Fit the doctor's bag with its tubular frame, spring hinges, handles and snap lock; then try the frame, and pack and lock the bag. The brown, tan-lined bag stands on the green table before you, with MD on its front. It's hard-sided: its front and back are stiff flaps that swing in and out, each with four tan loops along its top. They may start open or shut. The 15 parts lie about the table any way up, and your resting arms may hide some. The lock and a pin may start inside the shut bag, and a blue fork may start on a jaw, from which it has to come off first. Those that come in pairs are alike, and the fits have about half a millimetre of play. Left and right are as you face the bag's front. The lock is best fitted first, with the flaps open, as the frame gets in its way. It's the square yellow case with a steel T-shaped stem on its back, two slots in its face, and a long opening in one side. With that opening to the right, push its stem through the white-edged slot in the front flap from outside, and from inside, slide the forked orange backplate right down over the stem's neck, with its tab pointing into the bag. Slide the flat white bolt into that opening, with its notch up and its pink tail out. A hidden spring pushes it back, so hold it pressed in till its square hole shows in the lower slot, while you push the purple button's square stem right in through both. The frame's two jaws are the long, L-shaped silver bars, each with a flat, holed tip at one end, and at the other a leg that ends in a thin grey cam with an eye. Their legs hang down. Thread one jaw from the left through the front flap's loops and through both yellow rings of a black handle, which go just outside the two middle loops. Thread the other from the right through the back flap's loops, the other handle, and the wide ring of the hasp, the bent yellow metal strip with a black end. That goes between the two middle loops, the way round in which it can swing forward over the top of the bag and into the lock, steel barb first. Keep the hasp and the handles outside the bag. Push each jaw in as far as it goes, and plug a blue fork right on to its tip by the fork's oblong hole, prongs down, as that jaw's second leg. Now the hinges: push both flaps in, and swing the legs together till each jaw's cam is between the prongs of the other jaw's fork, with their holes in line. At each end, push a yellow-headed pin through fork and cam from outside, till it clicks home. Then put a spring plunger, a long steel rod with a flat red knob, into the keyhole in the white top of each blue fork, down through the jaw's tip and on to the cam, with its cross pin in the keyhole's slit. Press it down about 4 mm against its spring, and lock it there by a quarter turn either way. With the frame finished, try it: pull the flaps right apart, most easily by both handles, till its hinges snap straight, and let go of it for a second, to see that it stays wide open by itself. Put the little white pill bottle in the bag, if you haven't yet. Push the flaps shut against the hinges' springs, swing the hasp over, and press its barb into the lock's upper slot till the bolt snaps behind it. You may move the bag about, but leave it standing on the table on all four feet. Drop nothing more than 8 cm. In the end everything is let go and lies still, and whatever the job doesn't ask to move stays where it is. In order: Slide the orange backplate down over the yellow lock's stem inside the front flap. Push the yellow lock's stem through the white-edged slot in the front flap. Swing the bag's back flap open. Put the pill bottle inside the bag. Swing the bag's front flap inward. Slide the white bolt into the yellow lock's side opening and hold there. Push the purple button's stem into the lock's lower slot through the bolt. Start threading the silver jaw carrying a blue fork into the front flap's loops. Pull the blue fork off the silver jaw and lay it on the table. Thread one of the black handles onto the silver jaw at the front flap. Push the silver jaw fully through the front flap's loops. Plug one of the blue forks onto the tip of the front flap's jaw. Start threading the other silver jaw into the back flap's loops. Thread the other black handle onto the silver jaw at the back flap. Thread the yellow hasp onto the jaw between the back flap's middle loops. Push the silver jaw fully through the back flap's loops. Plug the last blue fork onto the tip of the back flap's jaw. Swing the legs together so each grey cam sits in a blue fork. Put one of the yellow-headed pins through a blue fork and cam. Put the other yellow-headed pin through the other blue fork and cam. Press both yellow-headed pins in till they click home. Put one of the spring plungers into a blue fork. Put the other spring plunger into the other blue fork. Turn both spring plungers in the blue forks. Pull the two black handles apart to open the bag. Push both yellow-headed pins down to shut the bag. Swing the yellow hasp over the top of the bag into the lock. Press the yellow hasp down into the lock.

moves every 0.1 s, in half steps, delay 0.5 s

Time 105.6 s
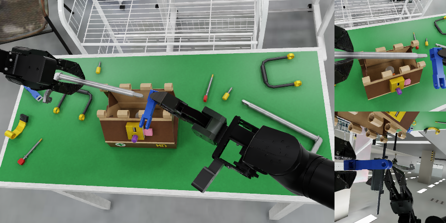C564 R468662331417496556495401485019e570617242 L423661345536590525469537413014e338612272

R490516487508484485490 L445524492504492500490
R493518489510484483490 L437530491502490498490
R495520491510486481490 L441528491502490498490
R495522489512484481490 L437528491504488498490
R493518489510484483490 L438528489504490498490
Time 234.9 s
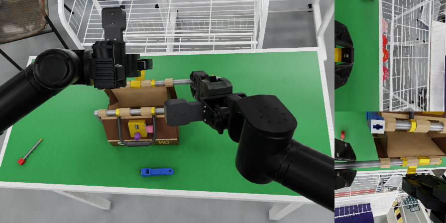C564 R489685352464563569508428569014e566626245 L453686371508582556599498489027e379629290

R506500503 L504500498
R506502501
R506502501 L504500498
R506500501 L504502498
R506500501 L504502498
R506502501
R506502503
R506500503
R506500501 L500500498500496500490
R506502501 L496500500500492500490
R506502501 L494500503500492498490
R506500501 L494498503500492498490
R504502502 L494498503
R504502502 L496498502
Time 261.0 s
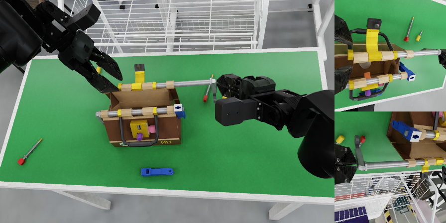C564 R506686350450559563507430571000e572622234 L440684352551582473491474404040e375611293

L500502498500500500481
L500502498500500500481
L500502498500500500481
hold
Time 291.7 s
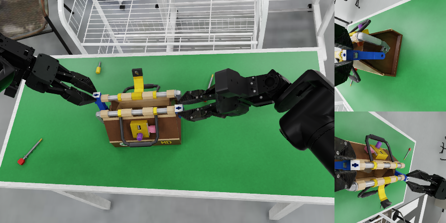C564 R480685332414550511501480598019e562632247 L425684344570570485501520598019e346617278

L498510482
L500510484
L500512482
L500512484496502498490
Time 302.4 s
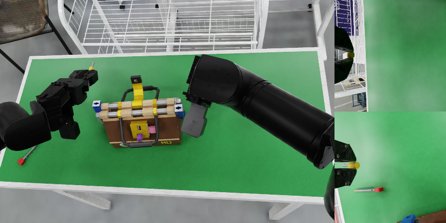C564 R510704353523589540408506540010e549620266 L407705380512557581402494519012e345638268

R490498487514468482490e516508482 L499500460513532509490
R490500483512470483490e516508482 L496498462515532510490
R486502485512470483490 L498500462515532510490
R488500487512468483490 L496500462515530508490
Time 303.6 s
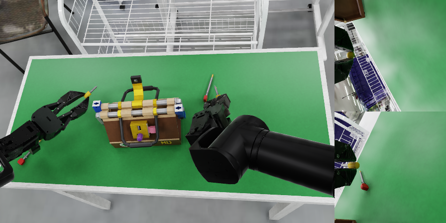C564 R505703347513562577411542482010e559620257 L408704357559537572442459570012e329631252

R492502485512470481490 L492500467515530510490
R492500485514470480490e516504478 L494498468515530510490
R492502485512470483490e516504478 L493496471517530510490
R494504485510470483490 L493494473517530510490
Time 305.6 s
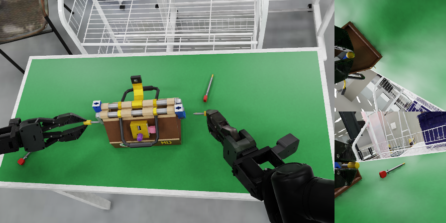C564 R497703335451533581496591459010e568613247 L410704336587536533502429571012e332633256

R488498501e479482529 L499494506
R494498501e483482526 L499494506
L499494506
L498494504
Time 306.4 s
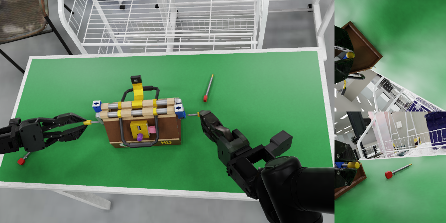C564 R493703335449533580499592461010e563609255 L410703336587536533502429571012e332633256

L500496504
L500498504
L500498504
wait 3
L500496500500498502490
L500496498501496506490
L502496498501496508490
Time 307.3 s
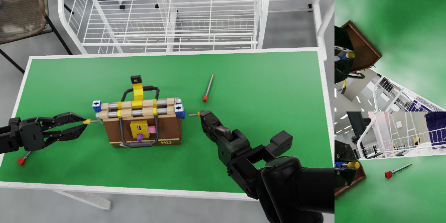C564 R493703335449533579498592461010e563609255 L410703336587536534502429571012e332633256

L504496496501496506490
L504498496
hold
hold
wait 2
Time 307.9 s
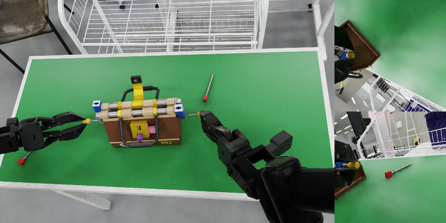C564 R493703335449533579498592461010e563609255 L410703336584539537503429570012e329630254

hold
L500502498498502502490
hold
hold
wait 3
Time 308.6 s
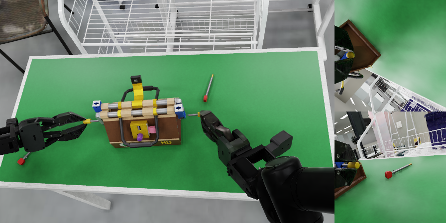C564 R493703335449533579498592461010e563609255 L410703336584540536503429570012e329630253

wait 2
R496500500
R492500501500498500491 L500502500
R490502499500496500491 L504502500
R490502499e480486522 L508500499
R494502497e479484525 L512500499
R493502493 L514498498
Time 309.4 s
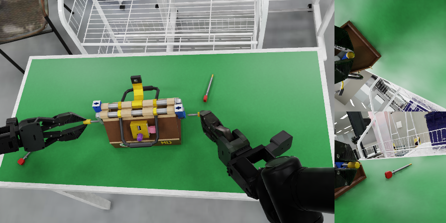C564 R492703335449533579498592461010e562609255 L410703336584540536504429571013e329630253

R489502491 L510498499
R485502492 L506498497
R481502492e484492518 L508500499
R477502493e480492520 L512500499
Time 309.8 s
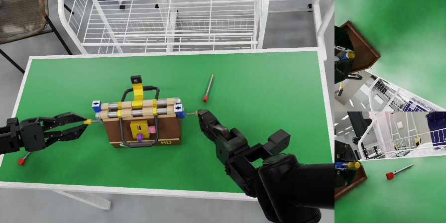C564 R491702336448533579499592461010e561608257 L411703336584541536504430571013e329630253

R479500492 L514500498e501490508
R483500492 L514500496e501490508
R487500491 L509502495
R487500491 L506500497
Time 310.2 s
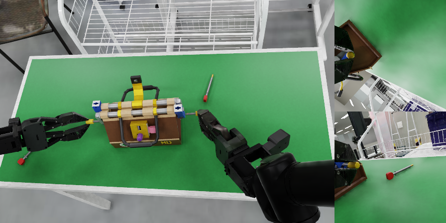C564 R491703336449533580498592461010e559606259 L412703336584541536504430571013e329629254

R487500491 L504500498
R487500491 L504500498
R487500491 L504500498
R487500491 L502500498
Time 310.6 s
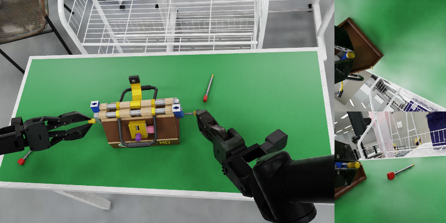C564 R490703336449533580499592461010e557606261 L414703336584540536504429571013e329629255

R487500491
R487500491
R487500491
R487500491
R487500491
R491502493
R497504494500498500491
R504504498
R506506499
R506506497
R506506495
R504506496e494496505
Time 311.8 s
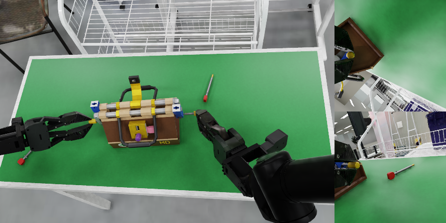C564 R490703336449533580499592461010e557606261 L415703336584540536504429571013e329629255

R504506496e494496505
R502504498
R504504498
R502502498
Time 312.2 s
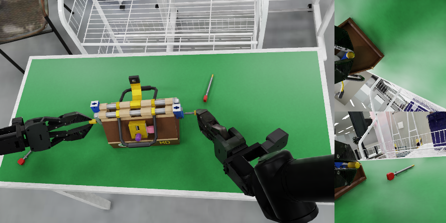C564 R490703336448532579499592462010e557606261 L415703336584540536504429571013e329629255

R504502498
R504504498
R502506496
R502504496
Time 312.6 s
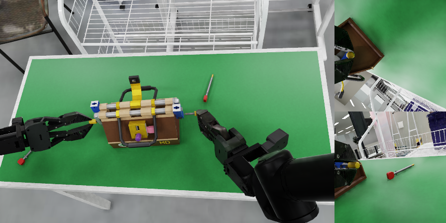C564 R490703336448532579499592461010e557605262 L415703336584540536504429571013e329629255

R502504496
R504504496
R504504498
R504504498
R504504498
R504504498
R504504498
R502504498
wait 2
R502502498499502492491
R504502496498502484491
R496496496499500490491
R494496499
R496502498
R496500498
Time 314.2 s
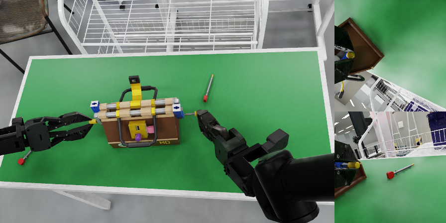C564 R491703336449533579500592461010e556605262 L415703336584540536504429571013e329629255

R492500499
R488498499
R484498500
R486498500
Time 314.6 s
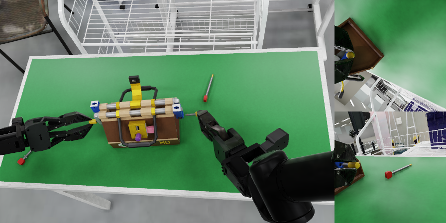C564 R491703335452537579505592461010e556603263 L415703336584540536504429571013e329629255

R486498500
R486498502
R490498501
R492500499
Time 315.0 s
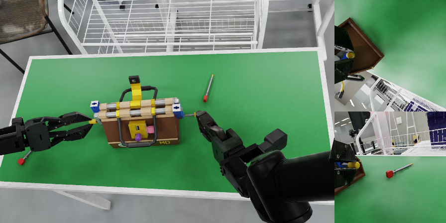C564 R490704335452537579505592460010e555603263 L415703336584540536504429571013e329629255

R496500498
R496500498
R496500498
R496500498
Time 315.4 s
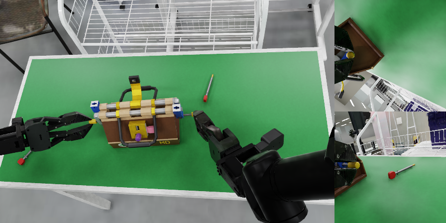C564 R488703335452537580505592461010e554604264 L415703336584540536504429571013e329629255

R496500498
R496500498
R496500498
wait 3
R494500499 L504500500
R488500499 L508500499
R484500498 L510500499
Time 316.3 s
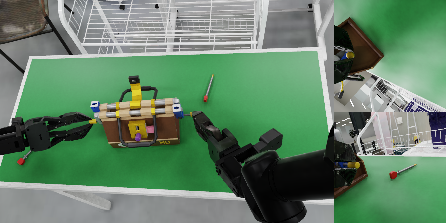C564 R487703335452537579505592461010e554604264 L415703336584540536504429571013e329629255

R484502498 L510500499
R486502500 L512500499
R486502500 L514500498
R485502496 L516500498
R485502496 L522498496
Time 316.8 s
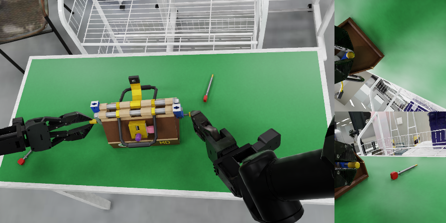C564 R486703335452537580505592461010e553604265 L415703336584541536504429571013e329629255

R489502495 L521498494
R487500495 L525496491
R483500492498496502491 L527494489500506496490e506494513
R483500492 L525494489502506496490e506496513
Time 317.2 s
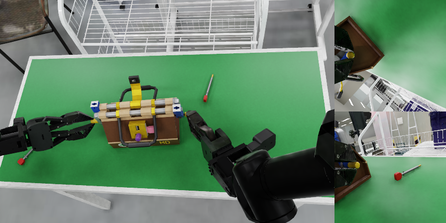C564 R483703336452536580505592461010e552604266 L416703337584541537503429571012e329629255

R485500492 L523494489500506496490
R485500492 L515494492
R485500492 L515494492
R485500492 L515494492
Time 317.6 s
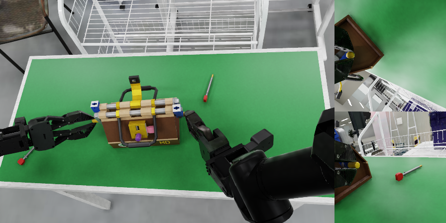C564 R483703336453537580505592461010e551605266 L417703337583541537503429571012e329628255

R485500492 L515494492
R485500492 L515494492
R485500492 L515494490
R485500492 L515494490
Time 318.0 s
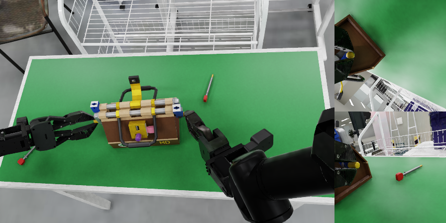C564 R483703336452537580505592461010e551605266 L418703336584540536503429571012e330628256

R485500492 L515494492
R491500495500498500514 L511496493500502498514
R496500496500500500510 L507496495500502500510
R502500500500502500508 L504498498500502500508
R509500505
R509498505
R506498503
R504498504
R504498504
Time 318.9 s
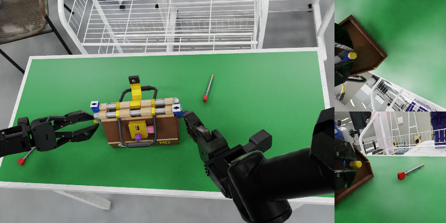C564 R482703335452537580505592461017e551605266 L419703336584540536504430571020e330628256

R504498504
R504498504
R504498504
R504498504
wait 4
R510502501 L486500500
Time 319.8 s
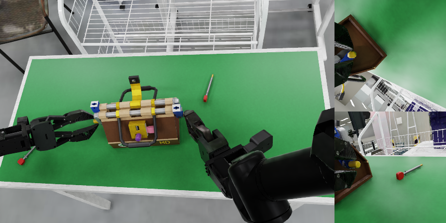C564 R482703336453537580505592461018e551605266 L419703336584540536504429571021e330628256

R521504504 L474500501
R529506503 L464504504
R525506503 L468504502
R518504502 L474504501
R508502501500500498482 L486502500500498500479
R502502498500500498482 L494502501500498500479
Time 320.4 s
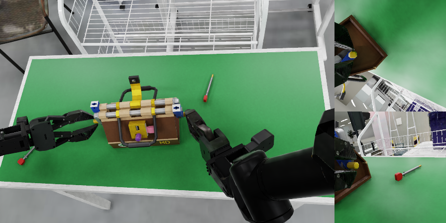C564 R484703336453536580504592461018e552605266 L417702336585540535504429571021e330628256

R500502498500500498488 L500502498500498500486
R498502498
hold
hold
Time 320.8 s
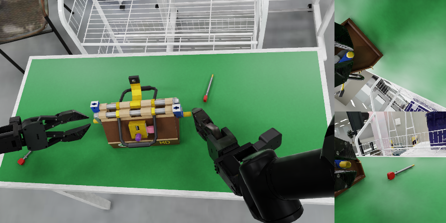C564 R488704337453536581505592461013e554604264 L412702336584540536504429570015e329628256

R494502497 L502502502
R488502497 L508502501
R484500500 L512500501
R484500500 L516498498
